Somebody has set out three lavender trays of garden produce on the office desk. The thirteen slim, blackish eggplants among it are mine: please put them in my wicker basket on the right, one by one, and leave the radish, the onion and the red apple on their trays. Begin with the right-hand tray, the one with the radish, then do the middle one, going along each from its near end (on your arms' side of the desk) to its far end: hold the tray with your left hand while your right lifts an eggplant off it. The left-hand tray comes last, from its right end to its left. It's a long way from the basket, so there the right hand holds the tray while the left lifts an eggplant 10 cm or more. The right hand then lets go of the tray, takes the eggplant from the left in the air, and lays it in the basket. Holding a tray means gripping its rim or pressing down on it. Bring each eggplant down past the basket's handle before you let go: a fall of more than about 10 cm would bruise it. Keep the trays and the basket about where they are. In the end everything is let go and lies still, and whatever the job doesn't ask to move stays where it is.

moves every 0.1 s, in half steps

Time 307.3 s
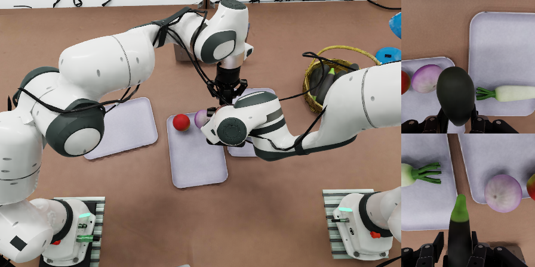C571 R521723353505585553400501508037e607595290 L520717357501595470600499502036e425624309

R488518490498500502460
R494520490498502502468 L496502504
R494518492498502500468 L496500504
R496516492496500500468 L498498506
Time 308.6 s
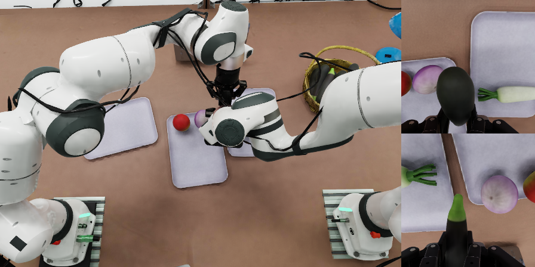C571 R519724353505584553400500508031e606596291 L519718357500596470600500501036e425624309

R502510490 L504494504
R502510490 L504494502
R502512488 L504494502
R502512488 L504496500
R503512486 L504496500
R503512486 L504496498
R503512486 L504496498
R503514484 L502496498
R503514484 L502498498
R503514484 L502498498
R503514484 L502498496
R503514484 L502498496
R503514484 L502498496
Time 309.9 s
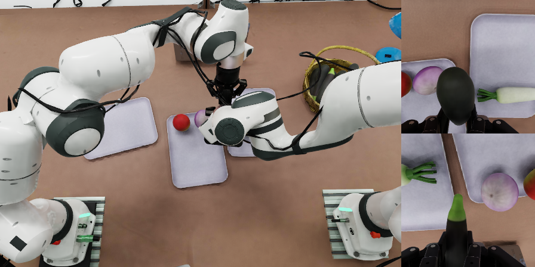C571 R519723353505584554400500509031e606596291 L519718357500596471600500501036e425624309

R503514484 L494496492500500500532
R503514484 L487496485500500500532
R503514484 L484466491500500500532
R501510486 L480442497500500502524
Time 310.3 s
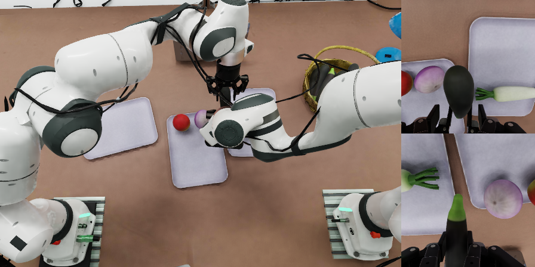C571 R520727351506585552400502508031e605597292 L520712359502596473600499502063e424622308

R494492496 L476440497496502504511
R494474504 L482446501494502504500
R494466508 L492454508494502504500
R496466510 L501462514494502502500
